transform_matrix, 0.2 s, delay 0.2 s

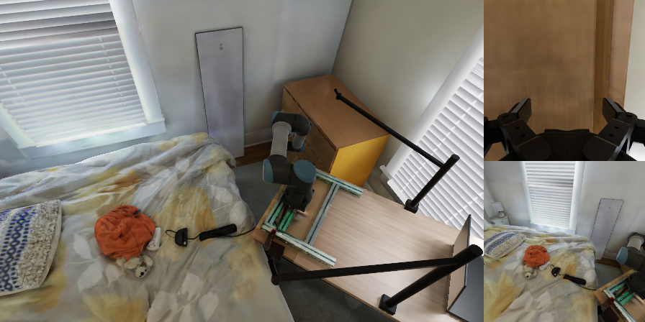R 203 -715 -25, -59 -78 -19, -14 -13 98, 85. Camera -177 872 1393, 34 -56 -76, -85 -53 0
matrix: 0.795 -0.140 -0.590 0.203 -0.606 -0.133 -0.784 -0.715 0.032 0.981 -0.190 -0.025; gripper: 0.085

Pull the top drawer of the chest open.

matrix: 0.795 -0.135 -0.591 0.187 -0.606 -0.146 -0.782 -0.735 0.019 0.980 -0.198 -0.031
